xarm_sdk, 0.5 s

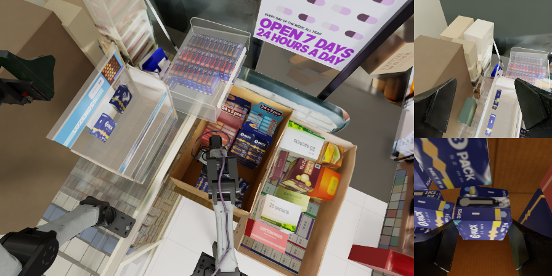R 375 -78 53, -2 -8 -100, 100 -2 -2, 70. L 256 315 875, 94 33 -8, 34 -94 0, 87. Camera 159 -87 1228, 27 13 -95, 43 -90 0
right.set_servo_cartesian([375.4, -77.7, 53.2, -178.9, 4.6, 89.2])
right.set_gripper_position(687)
left.set_servo_cartesian([255.5, 314.6, 875.2, 178.8, -85.4, 20.8])
left.set_gripper_position(850)

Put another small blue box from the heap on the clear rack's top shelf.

right.set_gripper_position(605)
left.set_servo_cartesian([255.5, 314.6, 875.2, 179.1, -85.5, 20.5])
